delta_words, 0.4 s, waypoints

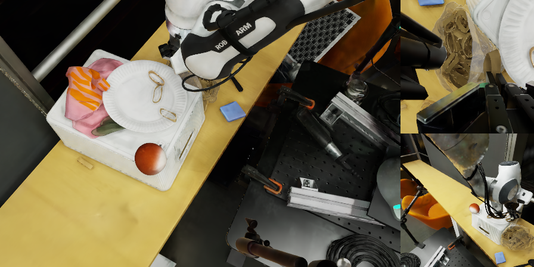R -43 699 532, -8 98 20, -93 0 -36, 7. Camera 945, 0 91 41, 100 0 0

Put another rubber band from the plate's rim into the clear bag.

R right 44 down 10 away 17 tipaway 5 cw 7 tipleft 5 close 7
